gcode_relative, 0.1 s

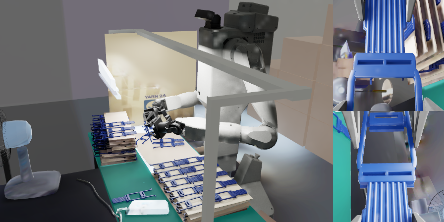R 471 -54 239, 61 78 -18, 40 -10 91, 38. L 485 35 242, 53 -79 -31, -39 10 -91, 56. Camera 950 1645 960, -31 -89 -34, -94 33 0

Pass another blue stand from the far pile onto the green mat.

T1 G91 G1 X0.1 Y0.3 Z1.0 A0.0 B0.0 C0.0 S16.9
T2 G91 G1 X-0.1 Y0.1 Z-0.5 A0.0 B0.0 C0.0 S29.5
